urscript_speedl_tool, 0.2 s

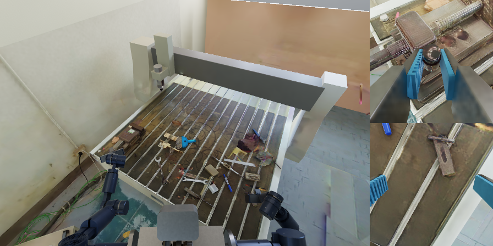R 398 1113 386, 0 96 29, 100 0 -2, 92. L -595 1131 766, -30 71 63, 90 0 43, 17. Camera 1257, -2 72 69, 100 3 0

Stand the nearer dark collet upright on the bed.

speedl(in_tool([0.000, 0.000, 0.000, 0.00, 0.00, 0.00]), a=5) # right
rq_move(1) # right
speedl(in_tool([-0.176, 0.223, 0.034, 0.02, 0.00, 0.01]), a=5) # left
rq_move(255) # left
